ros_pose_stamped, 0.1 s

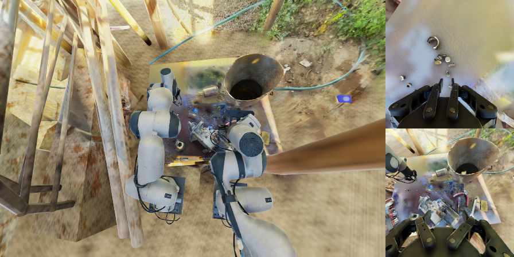R 347 -150 397, 49 0 -87, 2 -100 1, 89. L 695 250 40, 2 -1 -100, 78 -63 2, 28. Camera 65 -9 1125, 33 7 -94, 10 -99 -4
right_pose: {position: {x: 0.3475, y: -0.1495, z: 0.3972}, orientation: {x: 0.967, y: 0.010, z: 0.254, w: 0.002}}
right_gripper: {position: 0.0892}
left_pose: {position: {x: 0.6950, y: 0.2498, z: 0.0401}, orientation: {x: 0.902, y: 0.431, z: 0.005, w: 0.008}}
left_gripper: {position: 0.0284}

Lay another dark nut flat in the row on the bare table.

left_pose: {position: {x: 0.7021, y: 0.2533, z: 0.0299}, orientation: {x: 0.873, y: 0.488, z: -0.003, w: 0.001}}
left_gripper: {position: 0.0287}
